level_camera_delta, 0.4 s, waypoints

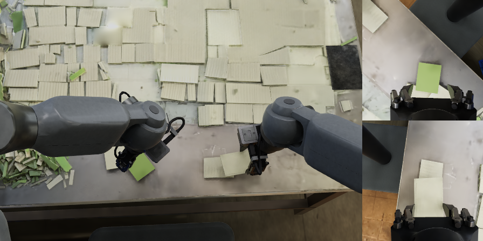R 169 1198 287, -15 99 -5, -19 2 98, 60. L -115 1170 288, -9 100 -1, -69 -7 -72, 73. Camera 1251, 0 95 32, 100 0 0

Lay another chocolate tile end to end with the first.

R529508500501509499485 L505511499500513504501
